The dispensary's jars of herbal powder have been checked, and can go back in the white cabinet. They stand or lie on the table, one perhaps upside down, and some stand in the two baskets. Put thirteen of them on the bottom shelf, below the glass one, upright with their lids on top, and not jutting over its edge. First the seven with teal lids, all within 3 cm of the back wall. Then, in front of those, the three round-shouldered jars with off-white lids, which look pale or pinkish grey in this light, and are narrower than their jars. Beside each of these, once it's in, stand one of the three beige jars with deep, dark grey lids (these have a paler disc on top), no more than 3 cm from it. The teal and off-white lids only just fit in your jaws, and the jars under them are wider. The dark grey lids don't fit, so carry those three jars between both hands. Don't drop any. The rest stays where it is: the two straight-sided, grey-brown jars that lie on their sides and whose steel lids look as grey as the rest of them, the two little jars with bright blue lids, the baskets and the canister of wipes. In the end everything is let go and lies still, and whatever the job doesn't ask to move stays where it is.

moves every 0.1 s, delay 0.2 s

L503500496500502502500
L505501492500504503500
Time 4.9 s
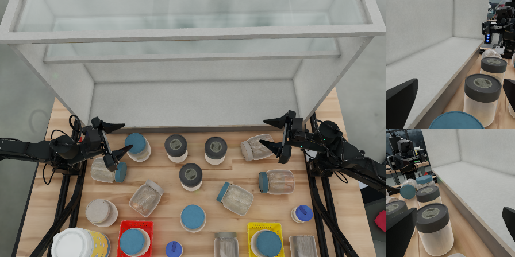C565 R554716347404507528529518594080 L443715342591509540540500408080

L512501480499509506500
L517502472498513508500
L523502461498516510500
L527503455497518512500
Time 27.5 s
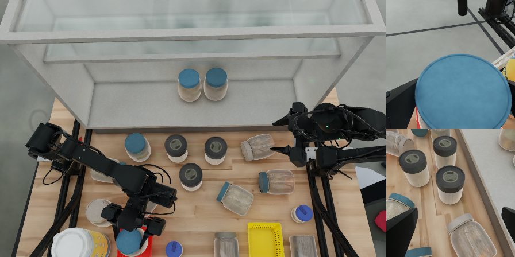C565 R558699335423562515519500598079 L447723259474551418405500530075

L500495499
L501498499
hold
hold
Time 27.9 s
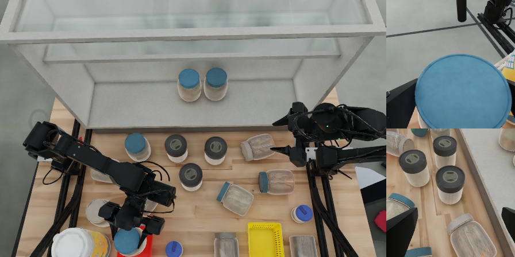C565 R558699335423562515519500598079 L447720259474551418405500530075

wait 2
L501496505500497500490
L503492509500495500490
L507486522500487501490
L510479532499481500490
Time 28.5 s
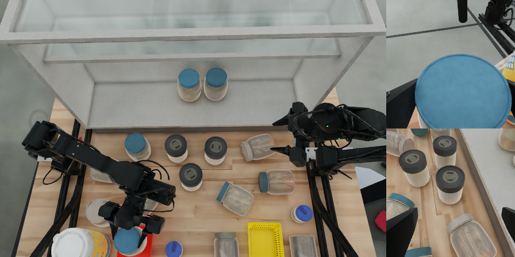C565 R558699335423562515519500598079 L448719260477551417404500527075

L513478544499474501490
L514479551499470502490
L514483555499467502490
L513486556499466502490
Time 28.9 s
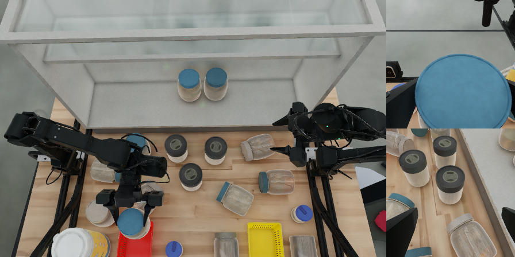C565 R558699335423562515519500598079 L453709279510550414401499488075

L512491557500466502490
L511491557501466501490
L510492558502465500490
L508491558502465498490
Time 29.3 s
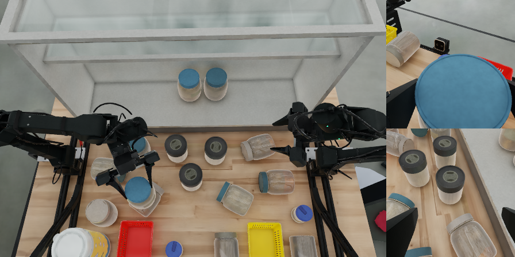C565 R558699335423562515519500598079 L458706298543551426414498448075

L505491559503465496490
L504492560504466495490
L504494562504466494490
L504495562503466494490
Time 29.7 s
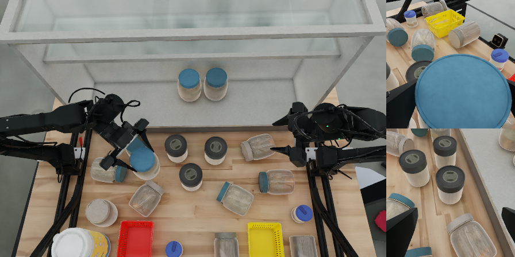C565 R558699335423562515519500598079 L461702324577551462453505412075

L505498562501465495490
L506500562499466496490
L507502563497467497490
L508502564497467497490
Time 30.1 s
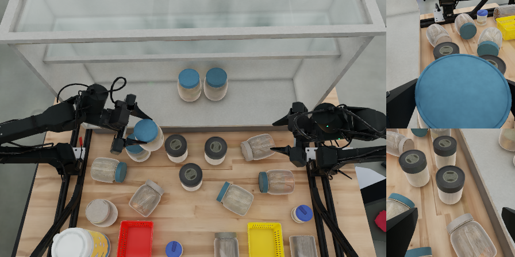C565 R558699335423562515519500598079 L463702345589546498494509401075

L509504563496467498490
L510505563495467498490
L510506563495467498490
L509507562495468499490
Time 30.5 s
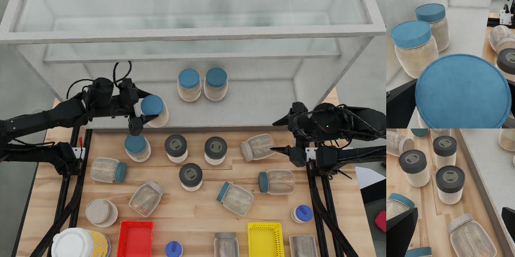C565 R558699335423562515519500598079 L467704370581546536538504408075

L508507555496471500490
L508507549496475501490
L506508533498483501490
L504508522499490500490
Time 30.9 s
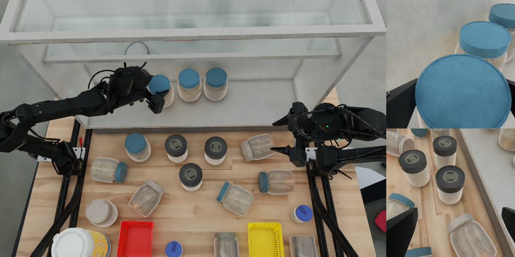C565 R558699335423562515519500598079 L471708392561549562571501430075

L502507510500496500490
L501505504
L500503501
hold
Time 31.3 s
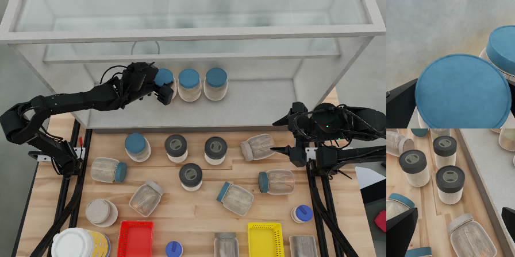C565 R558699335423562515519500598079 L472711398555550567577500436075

hold
hold
hold
R496503497498500498500 L500500500500500500514
R492506495496501496500 L501500499500500500506
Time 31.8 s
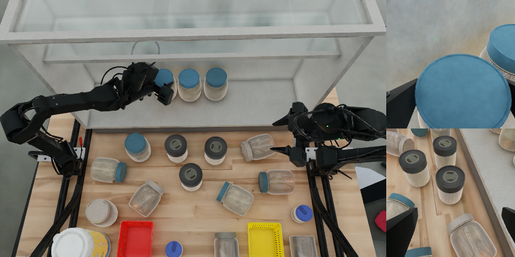C565 R558699335423562515519500598079 L472711398555550567577501436075

R483514488491501491500 L498499497500500500506
R476522483488501486500 L495498494
R468530476484501482500 L488494485500501501500
R464533472482502480500 L483492477499502502500
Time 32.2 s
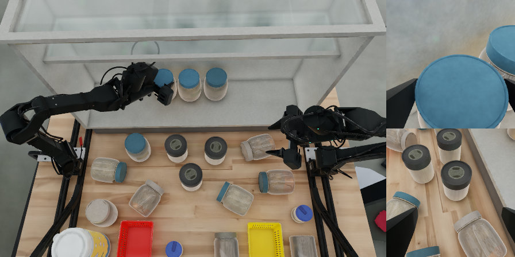C565 R552704331430571509520508598079 L472710397555549567577501436079

R464536470481503479500 L477490463500508506500
R465536469481504479500 L474489452501513509500
R467540470482504478500 L472490444501517510500
R469542471483505478500 L471491442499518508500
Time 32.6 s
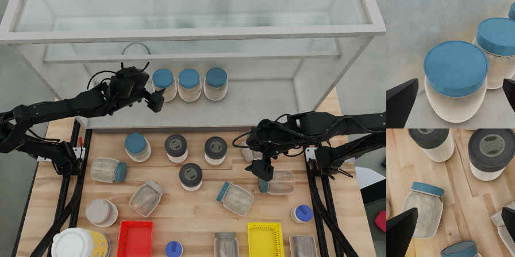C565 R538719319455589490529525592079 L463706383558553562570506429079

R474541475486505481500 L472492440498520506500
R478537479489505483500 L472493439496520504500
R486528487493503489500 L471494438495521502500
R491519492496502494500 L470493439494522501500
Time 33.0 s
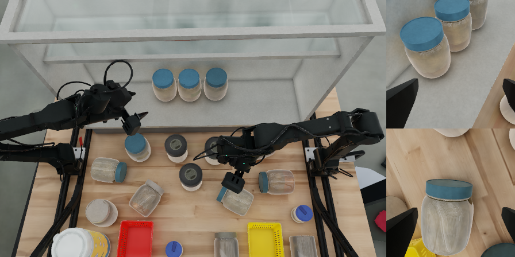C565 R527735309478594474544533583079 L452701359568559543548509413079

R497509496 L474495446494521501500
R499503499 L477496453495519502500
L484497469496513501500
L489498481498508501500
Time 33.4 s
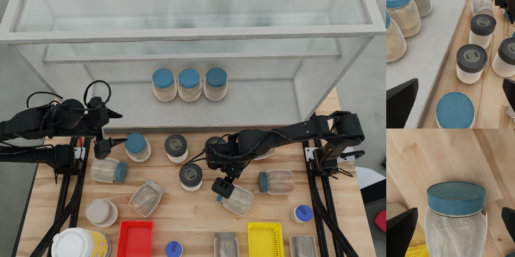C565 R525740307483594471547534581079 L441699337576563518521502402079

L496499491499504501500
L499500497
hold
hold
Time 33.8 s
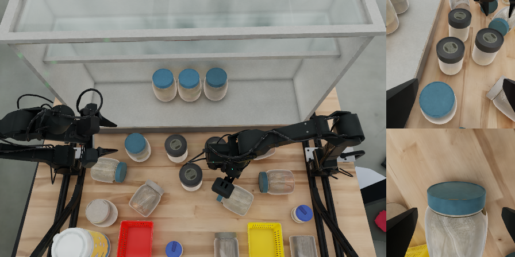C565 R525740307483594471547534581079 L438698333576564511514500401079

hold
hold
R499506498
R497512496
R496519493
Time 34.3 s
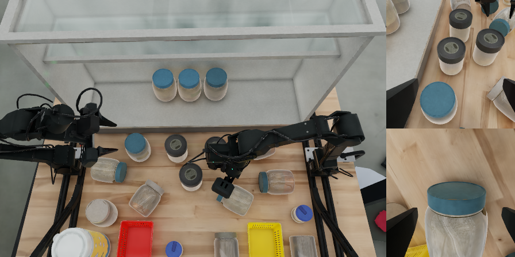C565 R525740307483594471547534582079 L438698333576564511514500401079

R495522492
R495521493
R497518495
R497513496
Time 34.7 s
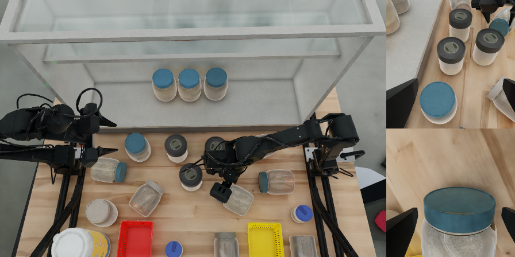C565 R523748304483594471547534582079 L438698333576564511514500401079

R498511496
R498508497
R499506498
R500504499
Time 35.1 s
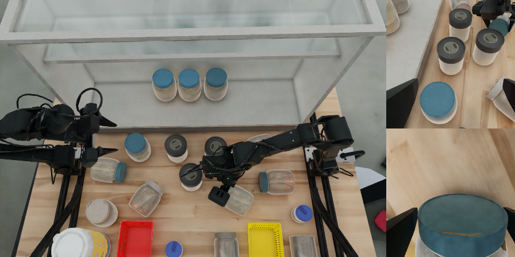C565 R523753302483594471547534582079 L438698333576564511514500401079

hold
R501501500500499500460
R500499499500499500460
R500498500500500500460
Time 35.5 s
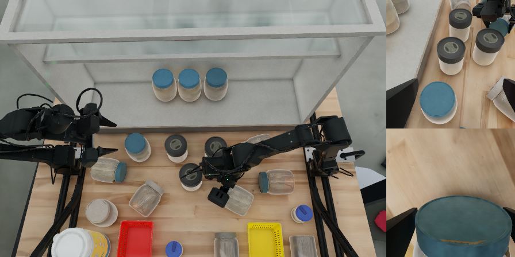C565 R522754302483594471547534582075 L438698333576564511514500401079

R500495500500500500460
R500485500500500500460
R499477500
R500475499
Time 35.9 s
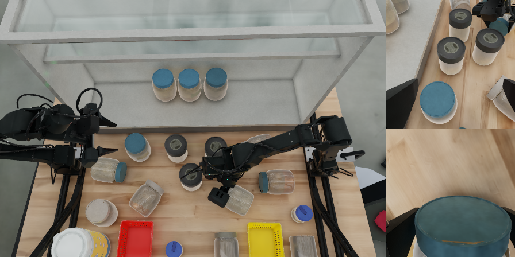C565 R523752303484594471547533582075 L438698333576564511514500401079

R500477499
R500486500
R499494500
hold
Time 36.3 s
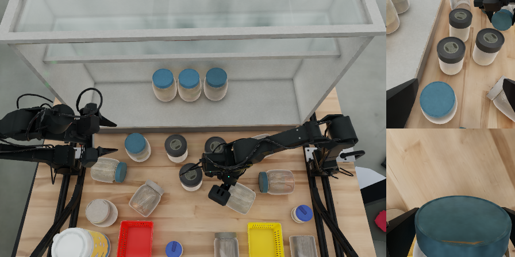C565 R523743302484594471547533582075 L438698333576564511514500401079

hold
R500496505502501502490
R501492509504502503490
R502482523509504508490
R503474533512505512490
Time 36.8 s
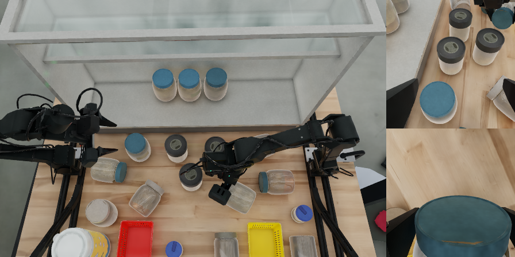C565 R523742304481595474547532582075 L438698333576564511514500401079

R504467544516506517490
R505464549519507519490
R507463552520508522490
R508464552520508523490
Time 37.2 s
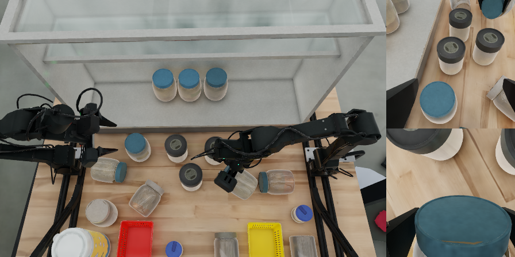C565 R524730320460592495548525584075 L438698333576564511514500401079

R509465552520508523490
R509464552520509523490
R511466552519511523490
R513468551519512523490
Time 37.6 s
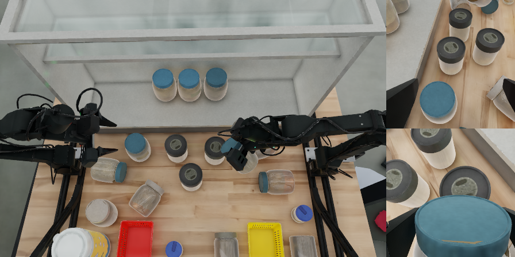C565 R528714343433569528551516585075 L438698333576564511514500401079

R514473552520515521490
R516478554520517518490
R517485556518518515490
R517490557517517512490
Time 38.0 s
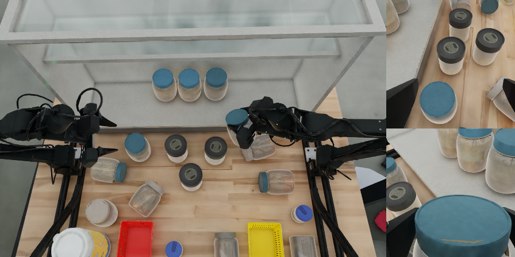C565 R533706361426541554562510578075 L438698333576564511514500401079

R515494555517516510490
R514497554516514508490
R510501550515512507490
R507505547513510506490
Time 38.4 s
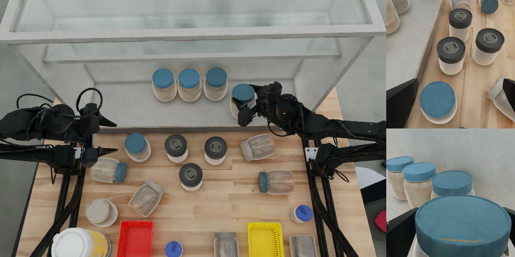C565 R539703384437515576577504564075 L438698333576564511514500401079

R501509534509506504490
R498511526506504502490
R497513515503502501490
R497511508
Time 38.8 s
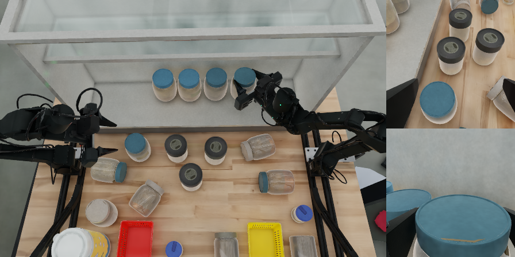C565 R540707399444502583583500556075 L438698333576564511514500401079

R498507503
R499506501
R500502500
R501502500
